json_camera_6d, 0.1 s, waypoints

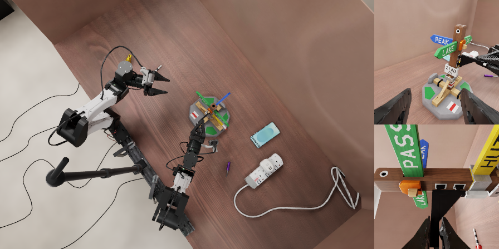R 65 -8 1231, 30 -94 15, -2 16 99, 8. L -91 -166 1205, 98 17 8, -16 97 -19, 52. Camera 1406, 0 -15 -99
{"right": {"position": [0.065, -0.008, 1.231], "rotation": [0.954, 0.299, -0.032, -0.016, 0.157, 0.987], "gripper": 0.008}, "left": {"position": [-0.091, -0.166, 1.205], "rotation": [0.106, -0.174, -0.979, -0.157, 0.969, -0.189], "gripper": 0.052}}

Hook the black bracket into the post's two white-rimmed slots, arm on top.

{"right": {"position": [0.067, -0.009, 1.231], "rotation": [0.954, 0.298, -0.030, -0.018, 0.159, 0.987], "gripper": 0.000}, "left": {"position": [-0.090, -0.166, 1.205], "rotation": [0.105, -0.168, -0.980, -0.155, 0.971, -0.183], "gripper": 0.052}}
